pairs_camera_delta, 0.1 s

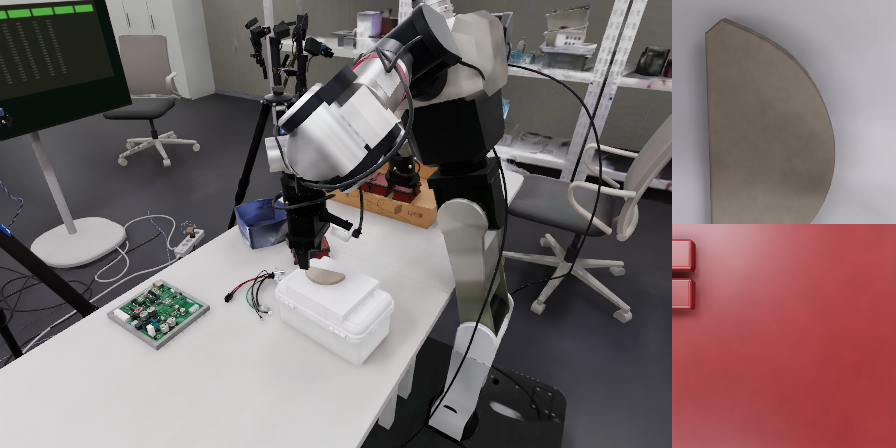R 245 -127 1508, 18 61 77, 85 30 -43, 87. L -58 66 916, 7 86 51, -32 50 -81, 67. Camera 745, 0 -85 -53

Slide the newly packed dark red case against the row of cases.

R: position x=+11 y=-12 z=+8 rotation rx=-3.5 ry=-4.8 rz=+5.8 grip=+1 | L: position x=+0 y=+0 z=+0 grip=+1
